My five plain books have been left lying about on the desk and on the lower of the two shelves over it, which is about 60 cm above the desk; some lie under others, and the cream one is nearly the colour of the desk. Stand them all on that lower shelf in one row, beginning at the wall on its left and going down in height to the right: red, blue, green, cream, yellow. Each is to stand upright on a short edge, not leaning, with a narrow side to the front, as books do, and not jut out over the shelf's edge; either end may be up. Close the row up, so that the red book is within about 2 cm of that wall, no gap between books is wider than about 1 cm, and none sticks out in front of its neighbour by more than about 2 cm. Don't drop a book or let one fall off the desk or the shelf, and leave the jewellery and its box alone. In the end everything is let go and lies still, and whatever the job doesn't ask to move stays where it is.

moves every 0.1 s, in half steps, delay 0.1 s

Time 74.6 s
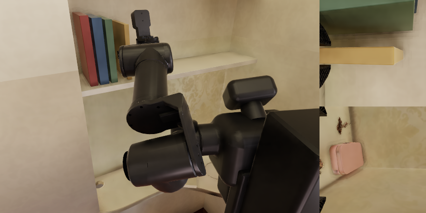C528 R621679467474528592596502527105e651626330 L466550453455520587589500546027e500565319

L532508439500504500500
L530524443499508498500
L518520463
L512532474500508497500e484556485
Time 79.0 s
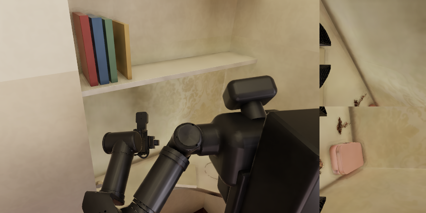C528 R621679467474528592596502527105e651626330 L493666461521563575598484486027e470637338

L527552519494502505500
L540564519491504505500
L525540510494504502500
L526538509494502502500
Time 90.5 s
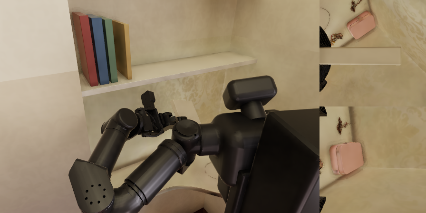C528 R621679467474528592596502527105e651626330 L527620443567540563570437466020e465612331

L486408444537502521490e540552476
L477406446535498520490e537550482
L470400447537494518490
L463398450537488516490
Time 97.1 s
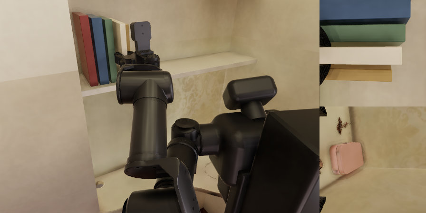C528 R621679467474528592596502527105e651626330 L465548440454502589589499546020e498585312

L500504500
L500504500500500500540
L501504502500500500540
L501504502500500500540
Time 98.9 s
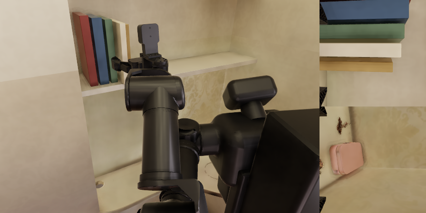C528 R621679467474528592596502527105e651626330 L474548433456503590590499544086e503591309

L525498520500506503500
L523500539500506500500
L506504547
L487504546
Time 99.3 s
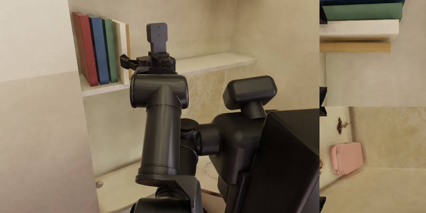C528 R621679467474528592596502527105e651626330 L478547439459501591591500541086e500588311

L480506544
L481508543
L484508537
L486506530
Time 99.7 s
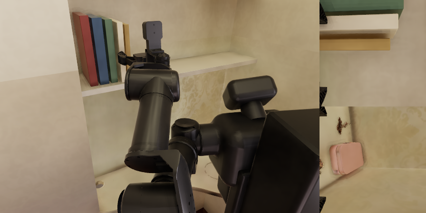C528 R621679467474528592596502527105e651626330 L474547447459501591591500541086e495583313

L500506506493506511500
L513506484490510522500
L516498476491510529500
L516496479490510532500
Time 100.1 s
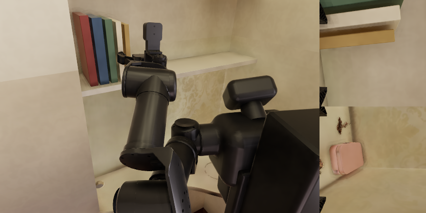C528 R621679467474528592596502527105e651626330 L475549446464502593592515535086e493583314

L514498485490510535500
L514496488490508535500e500516497
L515498493490506535500e505510496
L509502495489504536500
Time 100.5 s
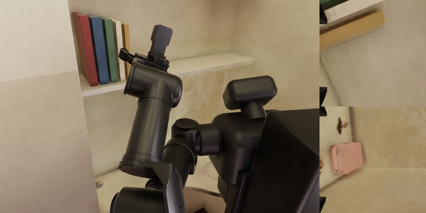C528 R621679467474528592596502527105e651626330 L478549444469501595585544527086e491588314

L511504498489506536500
L511502501490506535500
L511504501490506535500e503512497
L511506501490506535500e510512494
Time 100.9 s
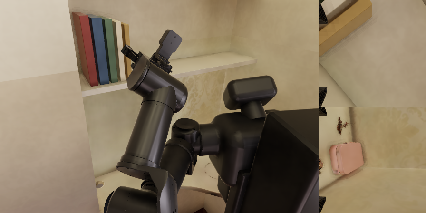C528 R621679467474528592596502527105e651626330 L480549444473501596571567519086e488590314

L507506502492502536500
L507506505492504536500
L508508506490504535500
L507506505490502535500e512510492
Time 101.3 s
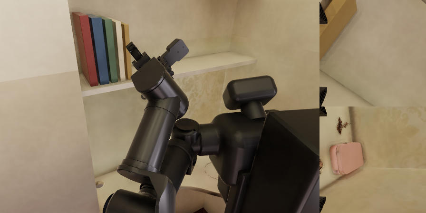C528 R621679467474528592596502527105e651626330 L481550445475500597554583514086e488593314

L505508506492502536500e522508489
L501512507490500535500
L502514511490500535500
L502512514490502535500
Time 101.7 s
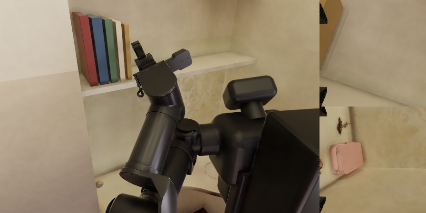C528 R621679467474528592596502527105e651626330 L481551446475499597529595508086e489594314

L498514520489500533500e512486495
L494512526490496535500e525470492
L477514544491490526500
L471514562490488516500
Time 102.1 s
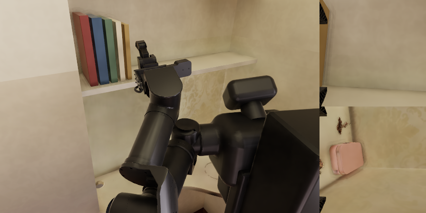C528 R621679467474528592596502527105e651626330 L480552452472498596505600504086e490588315

L479514547492490509500e517408517
L481510543495494504500e524418519
L474504543497492503500
L475508542496494501500
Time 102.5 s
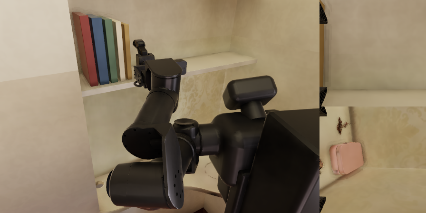C528 R621679467474528592596502527105e651626330 L475553462467499594500600501086e491572319

L484506527
L487504522499498498500e526454515
L487500522e536450514
L483504520497496500500
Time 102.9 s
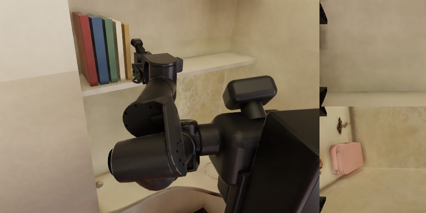C528 R621679467474528592596502527105e651626330 L472554467465499594500600501086e492562323

L487504516
L490502513
L490500513500498500500e525468513
L490502513e530466514
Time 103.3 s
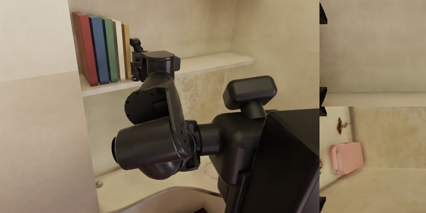C528 R621679467474528592596502527105e651626330 L470554470464499593500600501086e495556326

L488504513
L492502509499498498500
L497500503
hold
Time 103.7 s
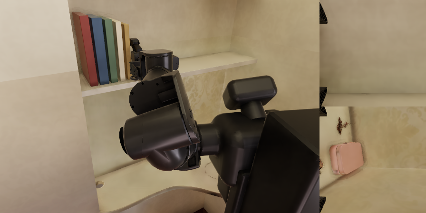C528 R621679467474528592596502527105e651626330 L469554472464500593501600500086e497553328

hold
hold
L484500493500492500500
L469500485500486500500
L466500482498484501500
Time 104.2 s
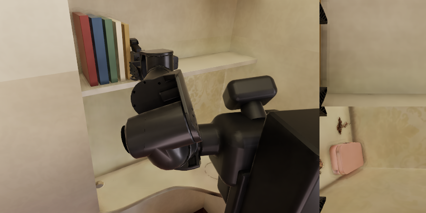C528 R621679467474528592596502527105e651626330 L466554470459500591501600500086e499552328

L467500483500484500500
L469498485501486502500
L469500485498490501500
L467502483500492500500
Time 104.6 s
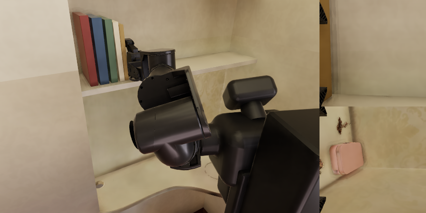C528 R621679467474528592596502527105e651626330 L460554467451500587500600500086e501551328

L466500482502494499500
L469500482
L469502482499496498500
L467502483
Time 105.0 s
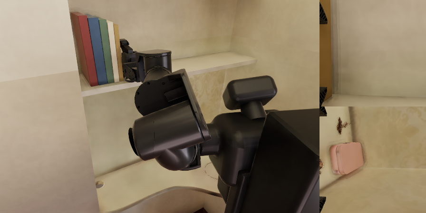C528 R621679467474528592596502527105e651626330 L456554465450500586499600500086e501553327

L467500483
L477500488
L480500489
L480500489e482516494
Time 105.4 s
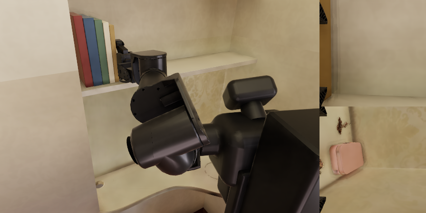C528 R621679467474528592596502527105e651626330 L452554463449500586499600499086e500556325

L477500488e479516494
L482500492502496499500
L481500490
L480500489
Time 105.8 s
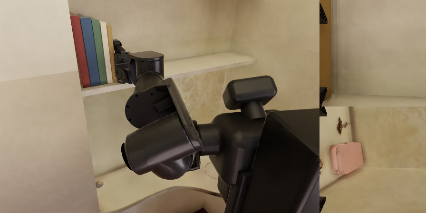C528 R621679467474528592596502527105e651626330 L450554462449500586500600500086e498558324

L480500489
L485500492
L490500495e490506501
L492500497e490504501
